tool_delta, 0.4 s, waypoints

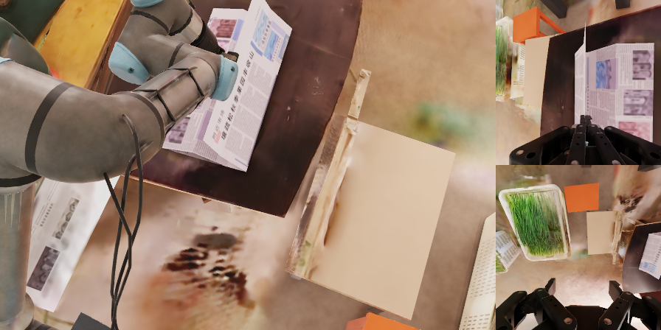R 438 765 17, 18 88 44, -90 -3 44, 87. L -44 1225 565, 43 89 -14, -86 45 26, 2. Camera 1363, 0 96 29, 100 0 0

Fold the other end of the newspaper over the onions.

R500500500500500500501 L499532509506500500532
